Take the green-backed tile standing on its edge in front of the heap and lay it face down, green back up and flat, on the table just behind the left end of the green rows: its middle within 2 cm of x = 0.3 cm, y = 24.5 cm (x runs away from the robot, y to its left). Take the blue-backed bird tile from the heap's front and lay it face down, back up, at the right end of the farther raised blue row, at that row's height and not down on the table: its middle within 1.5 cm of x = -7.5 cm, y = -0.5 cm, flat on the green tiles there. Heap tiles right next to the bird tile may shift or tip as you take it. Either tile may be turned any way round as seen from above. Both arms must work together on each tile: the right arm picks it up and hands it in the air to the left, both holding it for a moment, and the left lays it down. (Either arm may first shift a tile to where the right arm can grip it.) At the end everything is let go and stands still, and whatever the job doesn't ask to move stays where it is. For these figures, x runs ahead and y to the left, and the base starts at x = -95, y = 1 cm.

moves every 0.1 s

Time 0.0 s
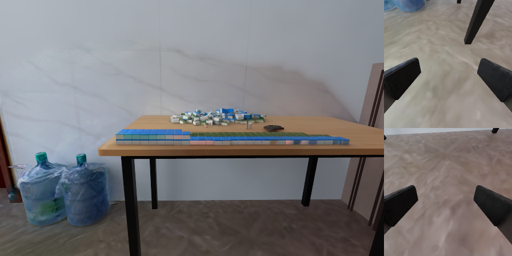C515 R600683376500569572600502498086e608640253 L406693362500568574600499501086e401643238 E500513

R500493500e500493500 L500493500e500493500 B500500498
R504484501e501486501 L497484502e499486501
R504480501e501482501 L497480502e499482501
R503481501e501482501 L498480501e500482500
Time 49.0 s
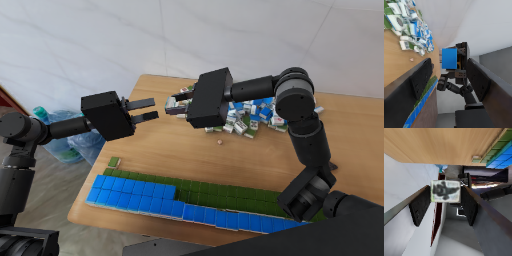C553 R487597344415546523478509403043e583614295 L477598342596496529499400491050e403617254 E488552

L514498503
Re513497506 L519498505501500499500e498497504
Re515496507 L518498504e494497504
L514499504
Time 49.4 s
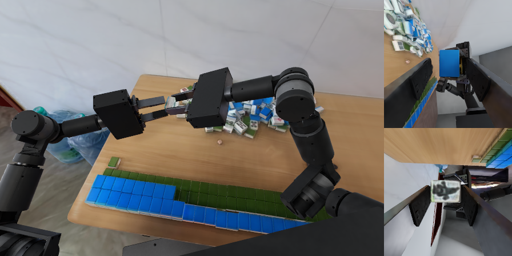C553 R487597344415546523478509403043e585613296 L484598343596495529498400490050e404616255 E488552

L510499503
L507499502
L504500501500500500495e492498502
Re509498504 L501500500500500500495e491499501
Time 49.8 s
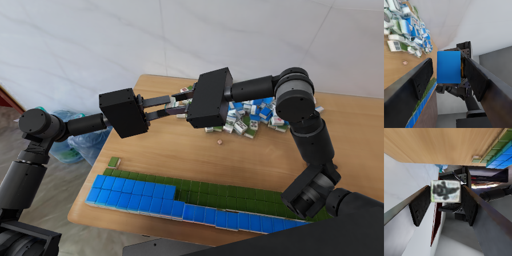C553 R487597344415546523478509403043e586613297 L487598344596495529498400490046e403615257 E488552

Re508498503 L499500501500500500493
L500500500500500500493
L500500500500500500493
L500500500500500500493
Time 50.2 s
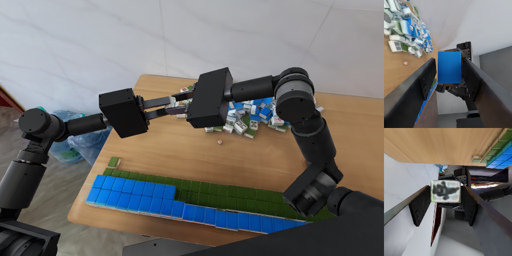C553 R487597344415546523478509403043e587612297 L487598344596495529498401490037e403615257 E488552

L500499500500500500493
L500500500500500500493
L500500500500500500493
L500500500500500500493
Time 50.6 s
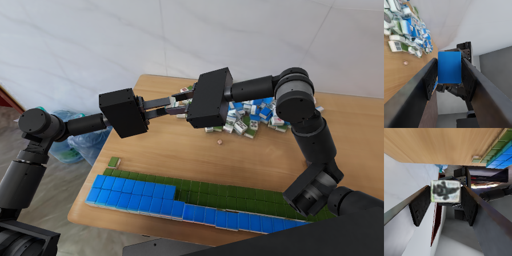C553 R487597344415546523478509403043e587612298 L487598344596495529498401490031e403615257 E488552

L500499500500500500495
L500499500500500500506
hold
hold
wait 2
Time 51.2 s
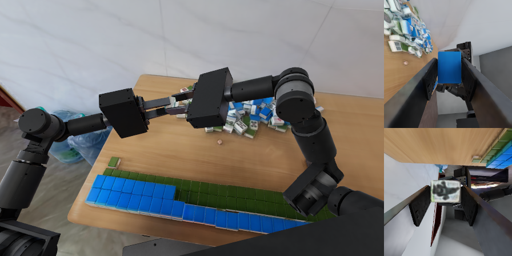C553 R487597344415546523478509403043e587612298 L487598344596495529498401490031e403615257 E488552

R500500500500500500520
R500500500500500500520
R500500500500500500506
hold
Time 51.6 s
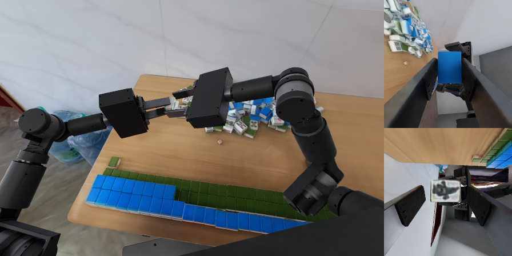C553 R487597344415546523478509403062e587612298 L487598344596495529498401490031e402615257 E488552

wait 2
R504497498 L495500498
R508496497 L489500497
R514493496 L487504491503502503500
R521489495 L486507486506505505500
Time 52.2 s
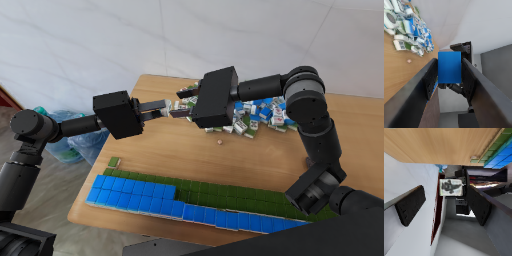C553 R490595342414546523479509403062e589612298 L483599342596497528500401488031e400615256 E488552

R521488495 L496511482511509509500e482490507
R519490495 L505513479516512512500e486486513
R513493496 L509514477517514513500
R507496498 L511514478517514514500
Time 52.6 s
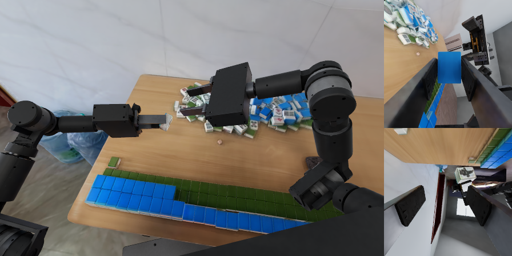C553 R498591340414546523479509403062e593612299 L484604333599508512511406466031e395611260 E488552

R503499500 L511514478517514514500
L511515478517514514500
L511515478517514514500
L510515478518515514500
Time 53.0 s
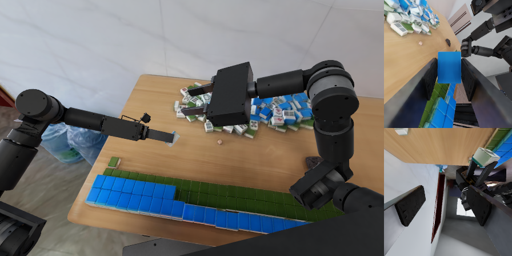C553 R499591340414546523478509403062e593612299 L489611324596528495520422440031e395605265 E488552

L510515479518515513500
L511515479518514513500
L510515479517513514500
L510515478518514514500
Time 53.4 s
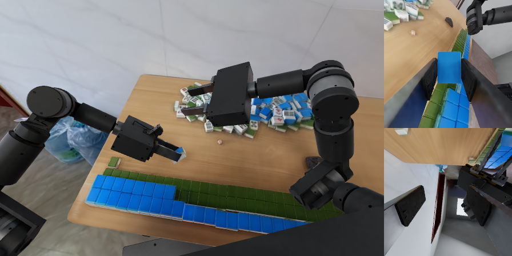C553 R499591340414546523478509403062e593612299 L494618313584552485517449416031e397601270 E488552

L511515478518515514500
L511515478518514514500
L510514479518514513500
L510515479517514513500
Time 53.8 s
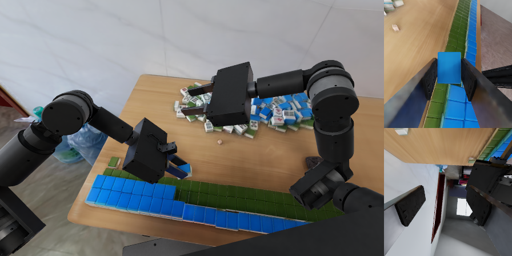C553 R499591340414546523478509403062e593612299 L498624305570570485507472404031e400597273 E488552

Re494502497 L509513482516513512500
Re494502497 L509512483515512512500
L507510486512509510500
L505507490509507507500e519507497
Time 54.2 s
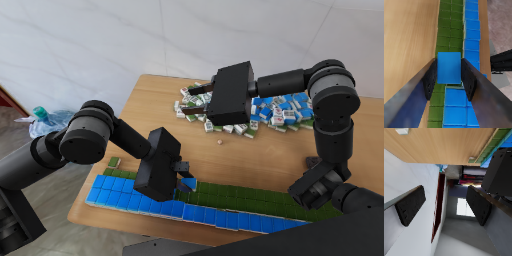C553 R499590340414546523478509403062e592612299 L501630297554583491493494400031e405594276 E488552

L503504494506505504500e519511494
L503503495503503502500
L501501498
hold
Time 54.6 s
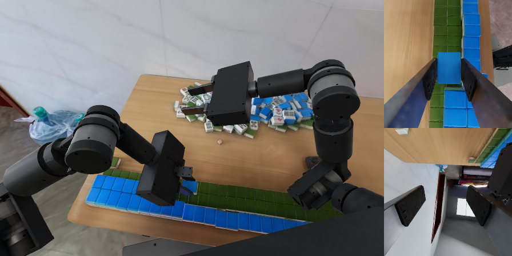C553 R499590340414546523478509403062e592612299 L502631295550586493488499401031e410596275 E488552

hold
hold
L497505500
L494510500
L491516500
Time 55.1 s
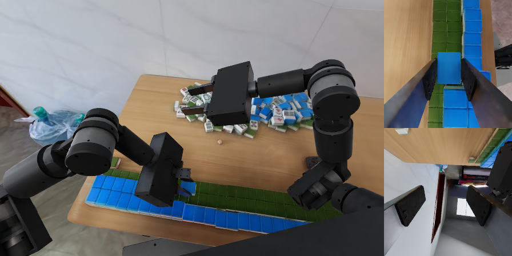C553 R499590340414546523478509403062e592612299 L501633295550586493488499401031e409598274 E488552

L489519500500500501500e499521485
L491515499e504520485
L495509498
L497506500
